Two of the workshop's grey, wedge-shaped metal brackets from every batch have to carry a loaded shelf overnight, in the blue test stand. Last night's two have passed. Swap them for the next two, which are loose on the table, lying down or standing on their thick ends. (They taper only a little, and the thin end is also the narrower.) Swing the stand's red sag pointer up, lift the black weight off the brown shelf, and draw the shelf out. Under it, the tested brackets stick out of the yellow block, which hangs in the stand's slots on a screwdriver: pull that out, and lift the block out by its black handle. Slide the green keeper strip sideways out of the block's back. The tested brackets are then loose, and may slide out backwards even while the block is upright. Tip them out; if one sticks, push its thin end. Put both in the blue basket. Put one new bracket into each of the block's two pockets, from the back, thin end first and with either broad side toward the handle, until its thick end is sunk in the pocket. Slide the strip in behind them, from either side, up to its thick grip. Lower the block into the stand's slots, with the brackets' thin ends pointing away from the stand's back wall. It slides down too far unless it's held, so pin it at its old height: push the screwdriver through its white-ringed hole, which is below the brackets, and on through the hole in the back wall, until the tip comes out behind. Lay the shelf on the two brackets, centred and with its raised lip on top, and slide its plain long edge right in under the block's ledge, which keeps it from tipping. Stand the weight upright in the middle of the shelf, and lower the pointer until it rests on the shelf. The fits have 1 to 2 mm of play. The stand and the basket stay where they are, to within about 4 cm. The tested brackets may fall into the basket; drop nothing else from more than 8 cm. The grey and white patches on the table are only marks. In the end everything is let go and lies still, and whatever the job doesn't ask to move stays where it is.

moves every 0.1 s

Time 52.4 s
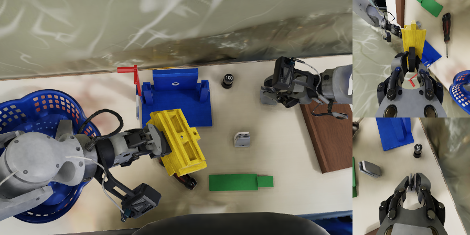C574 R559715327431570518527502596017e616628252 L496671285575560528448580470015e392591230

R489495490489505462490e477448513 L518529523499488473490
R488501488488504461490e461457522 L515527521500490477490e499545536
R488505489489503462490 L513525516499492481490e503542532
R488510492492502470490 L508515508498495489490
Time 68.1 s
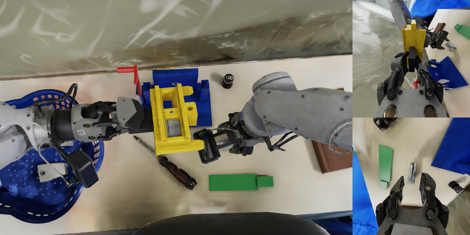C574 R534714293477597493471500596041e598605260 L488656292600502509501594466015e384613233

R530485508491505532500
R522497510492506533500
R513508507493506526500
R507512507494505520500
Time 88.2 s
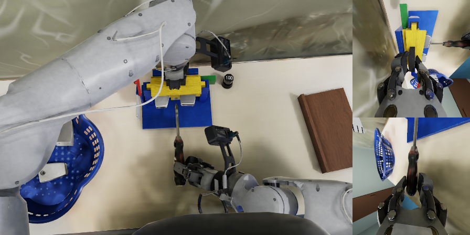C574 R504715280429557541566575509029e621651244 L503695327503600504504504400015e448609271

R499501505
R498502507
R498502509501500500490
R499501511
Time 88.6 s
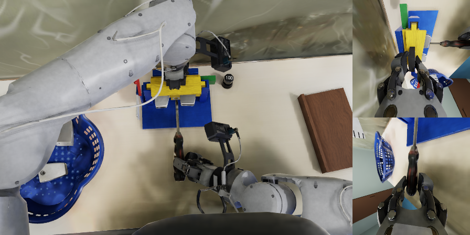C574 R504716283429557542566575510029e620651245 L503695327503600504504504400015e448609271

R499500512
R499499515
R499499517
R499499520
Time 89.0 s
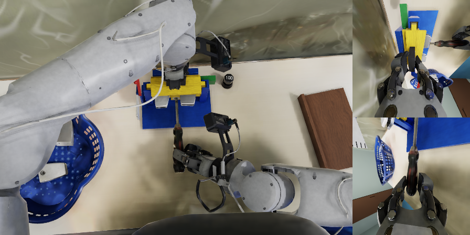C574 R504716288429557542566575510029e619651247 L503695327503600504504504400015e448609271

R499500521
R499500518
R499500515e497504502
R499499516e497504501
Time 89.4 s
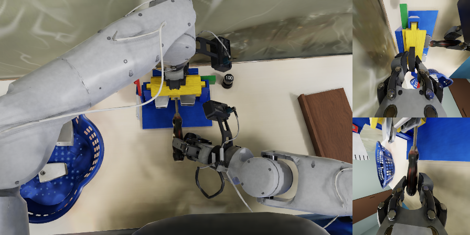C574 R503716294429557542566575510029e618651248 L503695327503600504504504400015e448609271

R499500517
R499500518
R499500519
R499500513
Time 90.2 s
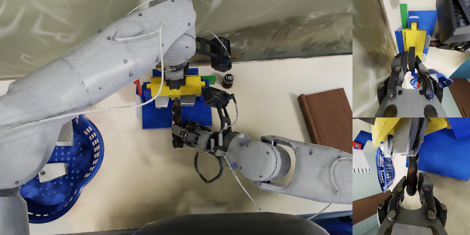C574 R503716302429557543566575510031e616651250 L503695327503600504504504400017e448609271

R500500500500500500526 L500500500500500500527
R500500500500500500522 L500500501501500500522
R500500500500500500505 L500500501501500500505
R508494495 L500487501
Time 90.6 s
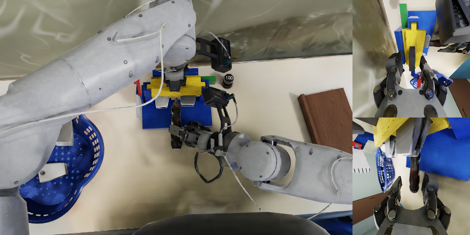C574 R503715302429556542566575510053e617650249 L502695326503600504504504400041e447608271

R517487490 L500474501
R538485489500500492500 L498452500503501495500
R555484490500499485500 L495438497505503491500
R565486498501499478500 L487435491511505480500
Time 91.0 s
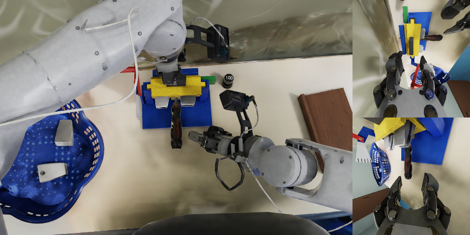C574 R519710297438567540576564511053e625643242 L501678325514599508502508400041e436601266

R569491504501499472500e520477476 L483440483515507472500e402490465
R569492506501498471478e515480481 L475444478516508469491e397511456
R567492506501499472478 L479446477515509468491
R568494506502499474485 L475454478514508469494
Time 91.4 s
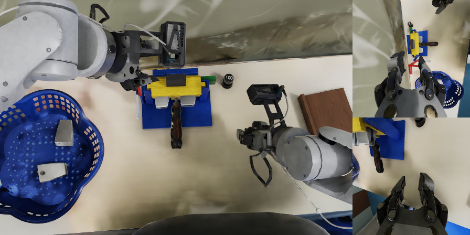C574 R543709298466586539594532513034e630635236 L493658318551583522498526404033e402602252

R567496505502498476500 L472457481513507468500
R568502504501499481500 L464489492506507470500
R567506503501499486500 L457515505500506472500
R568511503501500492500e516509459 L457542517493503481500
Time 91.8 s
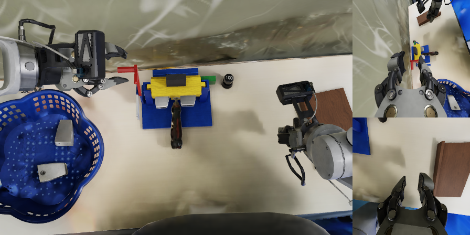C574 R572709300490591540598503520032e635629226 L478651315585548521502537407032e384618235

R566514502501500496500e515514456 L462552522490502488500
R554515499 L474545519492502493500
R540512498 L482535514494501496500
R521507499 L493518506496500497500
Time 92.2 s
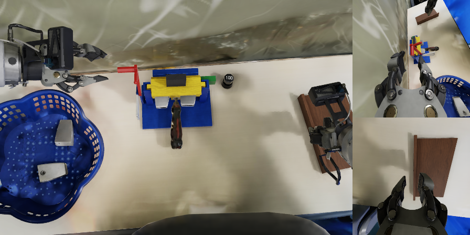C574 R590713300492591541598500520032e639633214 L468666322590541514503527404032e386624240

R510504498 L498508502
R502502498 L501502500
R502502498 L501502500
R501502498 L502502499
R501502498 L502502499
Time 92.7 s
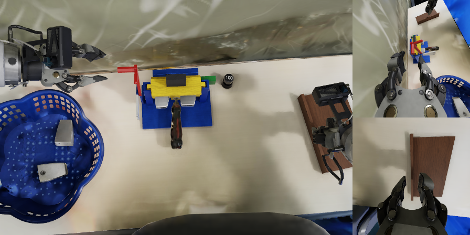C574 R591714300492591541598500519032e639633213 L467667322590540514504526404032e386625240

R501501499
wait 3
R500509501
R500518502
R499523502
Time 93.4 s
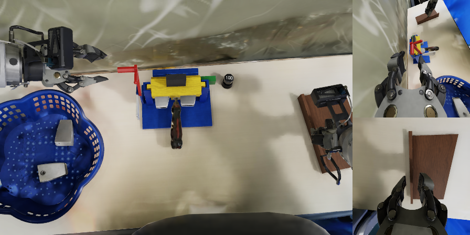C574 R591717301492591541598500518032e639633214 L468667322591540514504526404032e386625240

R498522503
R498515502
R498509501
R498503501500499500468
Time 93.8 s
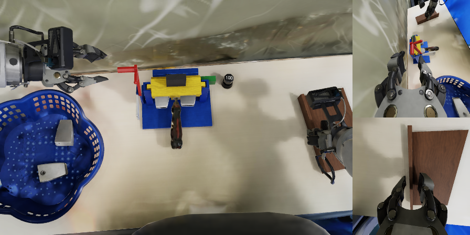C574 R591723301492591541598500519025e638634218 L468667322591540514504526404032e386625240

R498501500500499500468
R499500500501499500481
R499500500501500500492
R499488500500500500492
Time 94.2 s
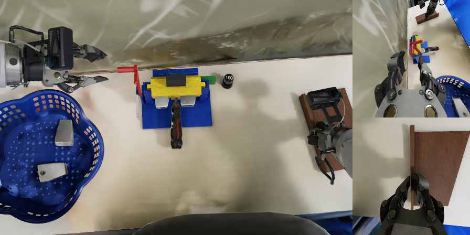C574 R591723301492591541598500519008e638634217 L468667322591540514504526404032e386625240

R499477500500500500492
R488462496502492500492
R477455488502483500492
R464462477502474501492
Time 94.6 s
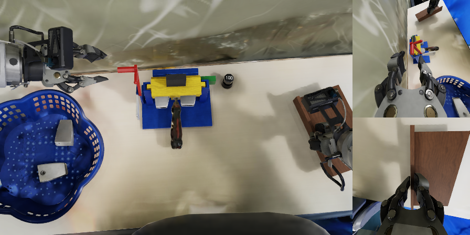C574 R585711296486592538593500536008e639633212 L468667322591540514504526404032e386625240

R458472471503469501492
R453479466502468501492
R451480467502468500492
R448481470502468500492
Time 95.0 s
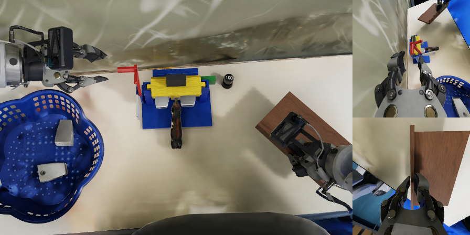C574 R566703282469591528567500574008e639633210 L468667322591540514504526404032e386625240

R444483472502469500492
R439487477501471500492
R437490479501473500492e485498552
R435494485502476500492e477503560
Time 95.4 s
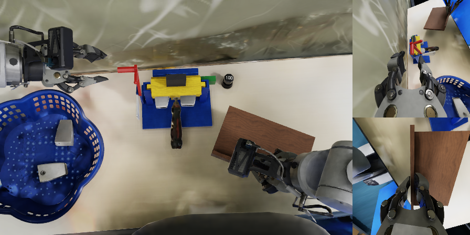C574 R543698273461591516534498594008e634630226 L468667322591540514504526404032e386625240

R431498485500478501492
R431500489500480500492
R432500491501481500492
R437500496501483500492
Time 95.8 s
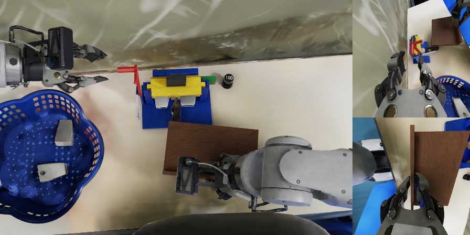C574 R517699270459591505509498600008e620630250 L468667322591540514504526404032e386625240

R442499501500485500492e451511543
R462499515500490501492e466512526
R479499524500495501492
R492499530
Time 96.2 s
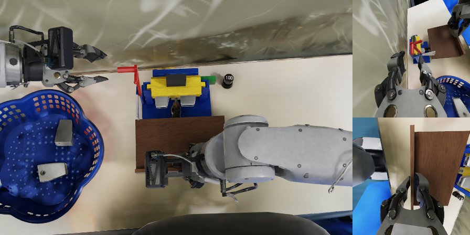C574 R505699276459591500497498600008e607632260 L468667322591540514504526404032e386625240

R495498528
R497498516
R498497506
R497497500
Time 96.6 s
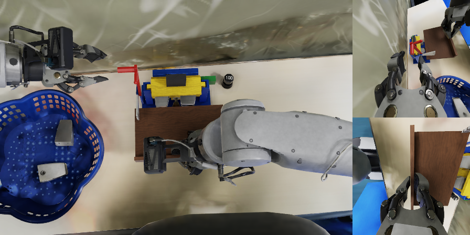C574 R504699282459591500497498600008e605632261 L468667322591540514504526404032e386625240

R498498500
R498498501e501504499
R498498501
hold
hold
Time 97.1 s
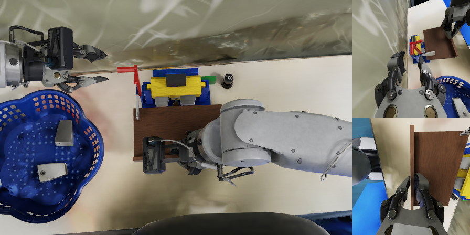C574 R504698282458591500497498600008e605633261 L468667322591540514504526404032e386625240

hold
R500501505
R499502509
R498502511
R498502510
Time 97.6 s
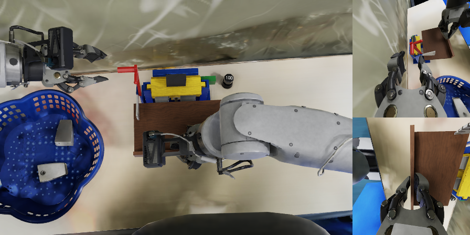C574 R504699285458591501497498600008e604633262 L468667322591540514504526404032e386625240

R499501510
R499500509
R498500509
R498500509
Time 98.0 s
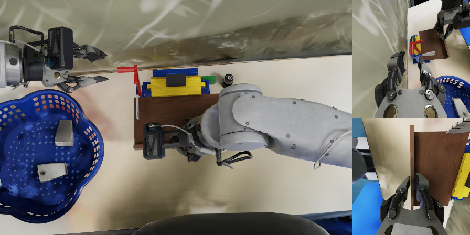C574 R504699289459591501497498600008e603633262 L468667322591540514504526404032e386625240

R498499508
R499499507
R499502504502500501492e501506499
R498504502505500501492
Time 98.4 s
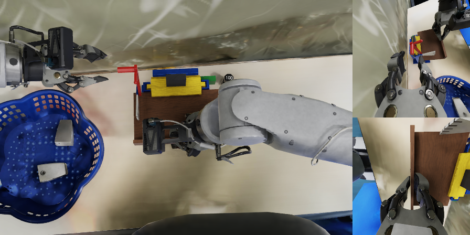C574 R503700291458591503496495600008e603634263 L468667322591540514504526404032e386625240

R499503500504500501492
hold
hold
hold
hold
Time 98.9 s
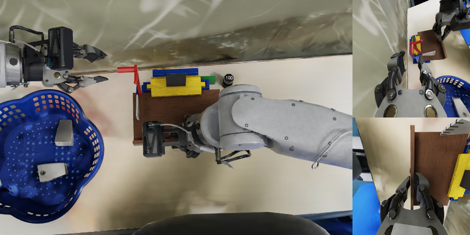C574 R503700291458590505496493600008e603635262 L468667322591540514504526404032e386625240

R500500501500500500522
R500500501500500500522
R500487500500500500517
R500475499
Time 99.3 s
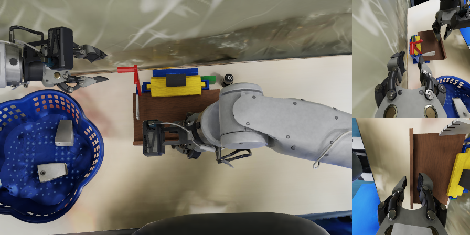C574 R503699291458591504497494600028e603634262 L468667322591540514504526404032e386625240

R517467512497502501500
R535467524494503501500
R551476539493507501521
R556484542492507501521e519501487
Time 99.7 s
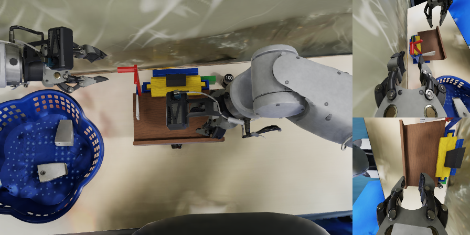C574 R514687298457590499499501600036e609629259 L468667322591540514504526404032e386625240

R558497546493508501513e512506492
R553504548494509501500
R540523549497509499500
R527537551501509499500
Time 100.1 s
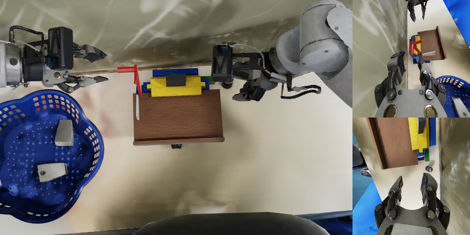C574 R537690321456590499512507599048e610633258 L468667322591540514504526404032e386625240

R511550544503507498500
R504555541504506498500
R497545528503503499500
R497534520502503499500
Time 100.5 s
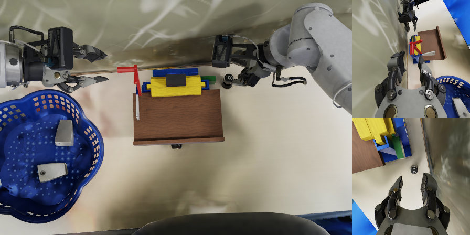C574 R540707335458591507519501598048e603640262 L468667322591540514504526404032e386625240

R497516510
R497506501
R497501499
R498501499
R498501499
R498501499
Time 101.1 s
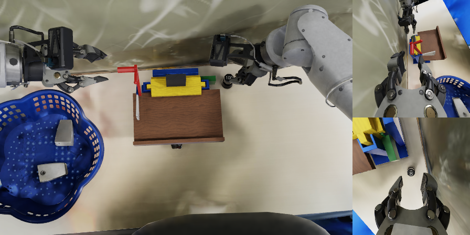C574 R539711338459591509521500598048e600642263 L468667322591540514504526404032e386625240

hold
hold
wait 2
R498509500
R496517500
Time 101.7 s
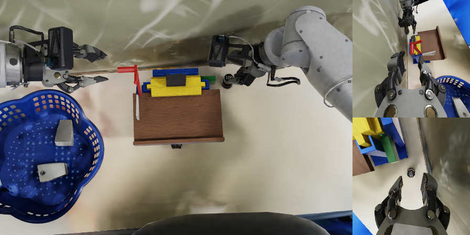C574 R538713338459591509520499598048e600643263 L468667322591540514504526404032e386625240

R496523498
R496523499
R497516499 Le502491502
R498509499 Le502490502
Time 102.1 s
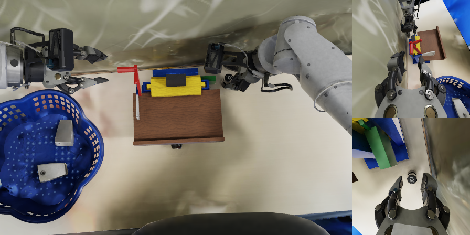C574 R537721337459591509520500598048e597646264 L468668322591540514504525403032e387624240

R499503501500500500460 L499497501
R501501501500500500460 L500497501
R501500500500500500463
R500500500500500499474
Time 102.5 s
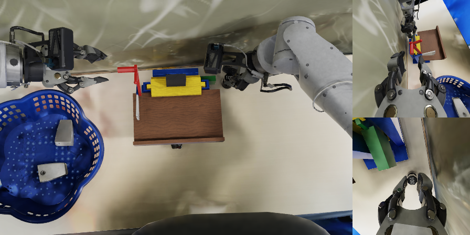C574 R537721338459591508520500598026e597646264 L468667322591540514504526403032e387623241

R500487500500500499474
R501474500500500500474
R501450497502498499490 Le502491502
R503436493503497497490 Le503489503
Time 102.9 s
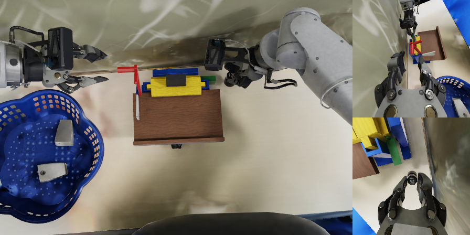C574 R537713336460592507519501598026e599642263 L468667322591539514504526404032e387622241

R499427486504494495490
R499428481504492494490
R479445472504494497490
R463462466505497499490
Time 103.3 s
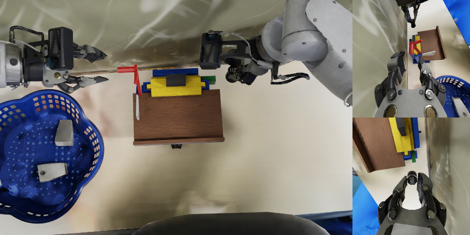C574 R532686326466594509512495599025e605630262 L468667322591540514504526403032e387620241

R449488458503497502490 L506502501
R444503460503499504490 L513504502e506491507
R442513461503500505490 L518508501501501501500e508491509
R441515460502499505490 L519509500
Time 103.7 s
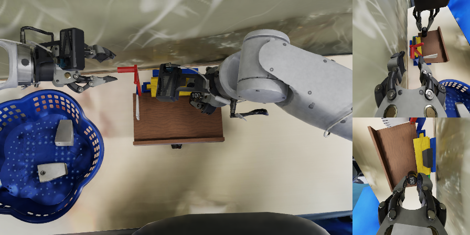C574 R510687311461591513513491599025e603631263 L473669323590540515503527404032e389618244

R463521473501499503490 L518508500
R483528486e494522502 L516508500
R497522496e498518500 L509508499499500500480
R498512496 L502508497499500500480
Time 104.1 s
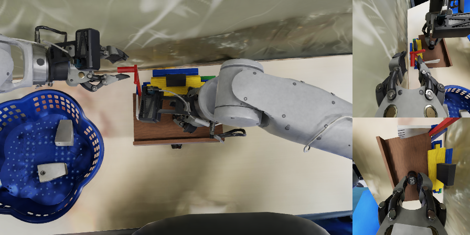C574 R503695306459590513512491599025e600637264 L478670324591540515503528404025e391618246

R499502500 L499506498499499500488
L498505499
L498505499
L498505499
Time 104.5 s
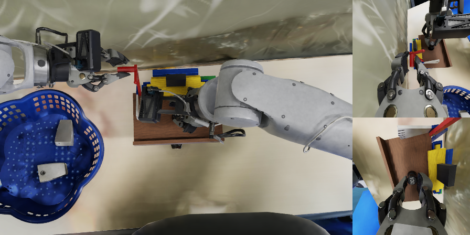C574 R503696306459590513512491599025e600637264 L478670323591540515503528404013e391618246

L498505499e501497501
L498504499e501496501
L499503499
L501498501
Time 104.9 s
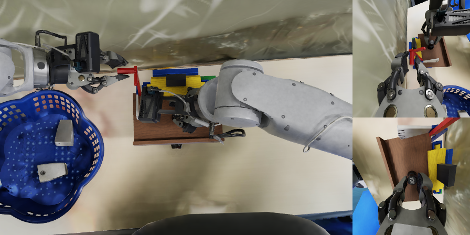C574 R503696306459590514512491599025e600637264 L478672323590540515504527404014e391618246

L501498501
L501498500
L501498500
L501498500
L501498501
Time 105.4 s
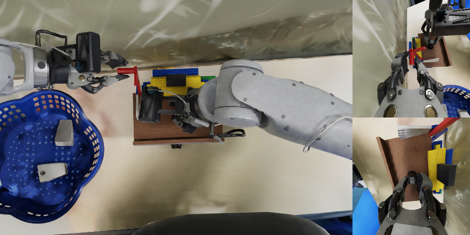C574 R503696306459590514512491599025e600637264 L478672323590540515504527404014e391617246

L501498501
L501498500
L501498500
R500500500500500500525
R500499500500500500525
R500490500500500500521
R500480500500500500505
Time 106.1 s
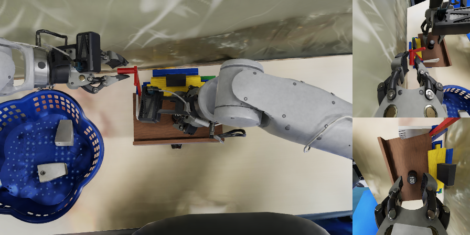C574 R503694306459590513512491599048e600636264 L478672323590540515504527404014e391617245

R511467502 L500498490504500500500
R523460503 L501497479508500500500
R541466506 L501502468511501501500
R553475507 L500508463513501501500
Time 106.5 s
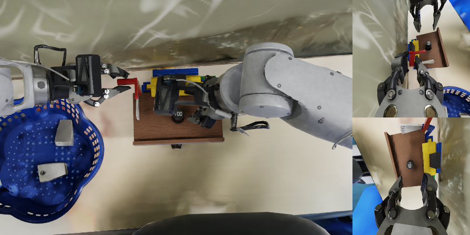C574 R511682306459590513511491599049e606631261 L479671316590538519504538408014e387618239

R558481507 L499516462513500501500
R556481507 L498523465512500501500
R543486505 L498532469511500502500
R531489504 L499539471510500502500
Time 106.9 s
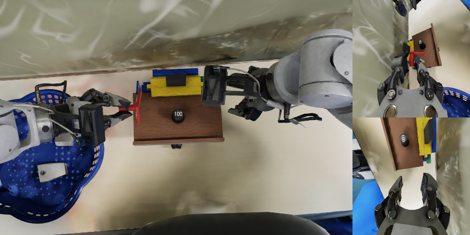C574 R533676308459590513512491599049e619629251 L479677303590533528503560420014e380622228

R515494501 L499542477510500501500
R506497501 L498545482510500501500
L497542488507500502500
L497538492505500502500
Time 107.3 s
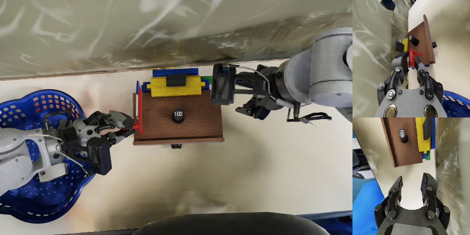C574 R535675308459590513512491599049e620629249 L479690298590528533503572431014e380626228

Re501491499 L498527496503499501500
Re501490499 L498520496501499501500e501509502
R501498501 L498513497e500507499
L497509498
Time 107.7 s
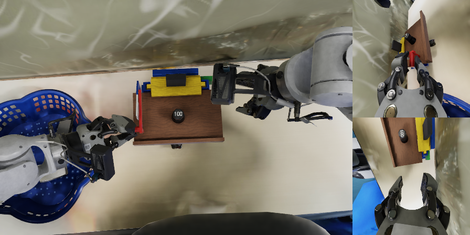C574 R535675308459590514512490599049e620627249 L480694298590526534503575433013e381628230

L496507499
L496507499
L496508498
L496508498
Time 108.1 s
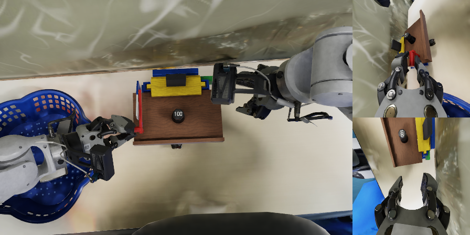C574 R535675308459590514512491599049e620627249 L479695298590527534503574433013e381628230

L498506499
L499503499
L499502499
hold
hold
